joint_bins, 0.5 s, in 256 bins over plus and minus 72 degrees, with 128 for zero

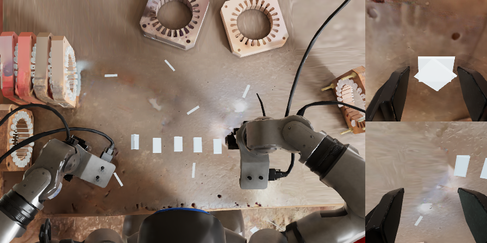R joints -118 -78 99 -21 11 -39 75, 208 -126 74, -1 -1 -100, -1 100 -1, 55. L joints -113 110 -110 -40 -7 12 -72, 174 221 14, -1 0 -100, -90 44 1, 50. Camera 155 16 863, 12 -2 -99, 0 -100 2

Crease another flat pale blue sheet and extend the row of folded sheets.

128 128 128 128 128 128 128 175 128 129 128 128 127 128 128 105
